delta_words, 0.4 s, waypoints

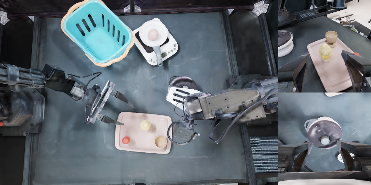R 169 595 107, 7 97 24, -94 -2 35, 51. L -39 626 49, 87 18 -45, -46 3 -89, 64. Camera 739, 1 98 20, 100 -1 0

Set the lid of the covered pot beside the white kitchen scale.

R right 5 down 16 away 28 cw 7 tipright 1 close 1 L open 1
